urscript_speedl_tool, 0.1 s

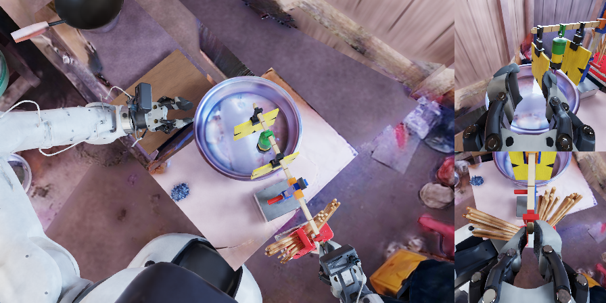R 227 884 -25, -34 58 74, 91 0 41, 9. L -99 914 318, 99 -9 10, 10 0 -100, 29. Camera 1176, 0 97 23, 100 0 0

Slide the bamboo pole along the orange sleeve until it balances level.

speedl(in_tool([0.000, 0.000, 0.000, 0.00, 0.00, 0.00]), a=5) # right
rq_move(255) # right
speedl(in_tool([0.000, 0.000, 0.000, 0.00, 0.00, 0.00]), a=5) # left
rq_move(191) # left
